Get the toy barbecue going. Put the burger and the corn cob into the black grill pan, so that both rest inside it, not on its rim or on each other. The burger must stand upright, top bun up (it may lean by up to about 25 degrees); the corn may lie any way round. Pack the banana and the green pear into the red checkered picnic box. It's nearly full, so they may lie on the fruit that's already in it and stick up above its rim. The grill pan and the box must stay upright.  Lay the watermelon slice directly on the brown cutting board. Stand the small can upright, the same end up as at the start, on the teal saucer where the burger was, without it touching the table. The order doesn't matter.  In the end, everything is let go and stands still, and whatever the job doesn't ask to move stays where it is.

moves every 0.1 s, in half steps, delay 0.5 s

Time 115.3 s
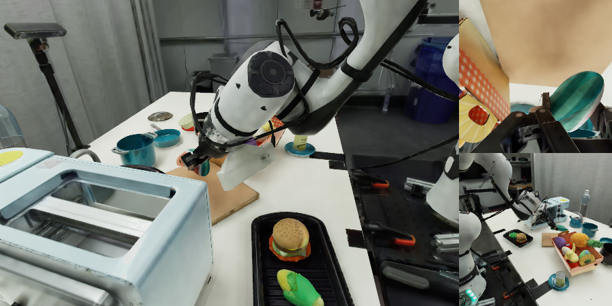C530 R476583385459573555425508434042e584461331

R508522494
R508524494
R508526494
R508528494
R508524494
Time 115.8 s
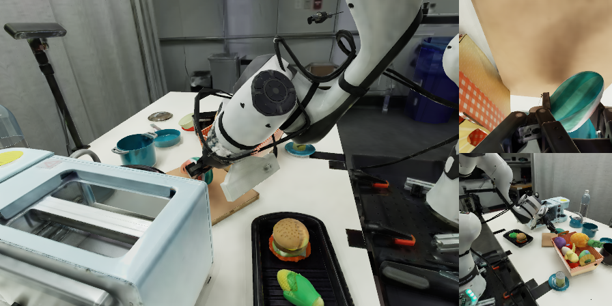C530 R477589385459573556425508434042e581466328

R508520494
R508516494
R509512492
R509512492
R509512492
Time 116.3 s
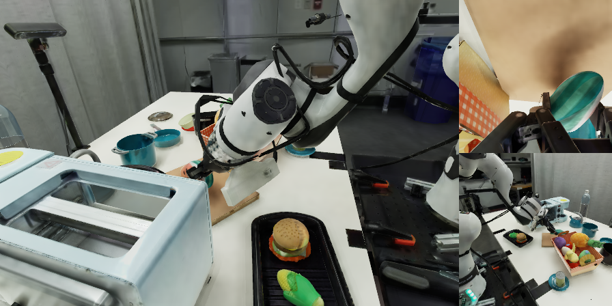C530 R477592385459572556425508434042e580468326

R508510494
R508510494
R507508495
R506506500
R504504501
